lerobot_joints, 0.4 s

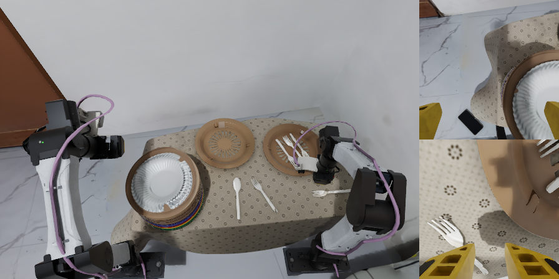R joints -9 95 59 -50 8 -83, 287 -381 54, 5 -15 -99, 96 -27 9, 28. L joints 14 77 99 -82 6 11, 278 362 317, 50 2 -87, 2 -100 -1, 94. Camera -118 43 943, 55 0 -83, -3 -100 -1
{"right_j1.pos": -9.4, "right_j2.pos": 95.1, "right_j3.pos": 59.4, "right_j4.pos": -50.3, "right_j5.pos": 8.0, "right_j6.pos": -83.5, "right_grip.pos": 30, "left_j1.pos": 13.6, "left_j2.pos": 77.0, "left_j3.pos": 98.6, "left_j4.pos": -82.2, "left_j5.pos": 5.5, "left_j6.pos": 10.9, "left_grip.pos": 100}

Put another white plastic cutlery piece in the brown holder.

{"right_j1.pos": -11.4, "right_j2.pos": 89.6, "right_j3.pos": 54.0, "right_j4.pos": -50.5, "right_j5.pos": 14.1, "right_j6.pos": -98.5, "right_grip.pos": 36, "left_j1.pos": 13.6, "left_j2.pos": 77.0, "left_j3.pos": 98.6, "left_j4.pos": -82.2, "left_j5.pos": 5.5, "left_j6.pos": 10.9, "left_grip.pos": 100}
